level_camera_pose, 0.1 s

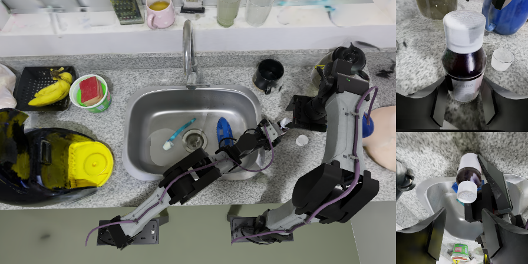R 302 686 281, 4 99 10, -15 11 -98, 55. L 302 802 278, 87 -2 49, 49 0 -87, 47. Camera 1001, -1 95 32, 100 1 0
R575672320504599510485511402055 L575701320587498549549500413047

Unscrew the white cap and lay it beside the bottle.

R575672319503600508485509401055 L575701320587498549549500413002
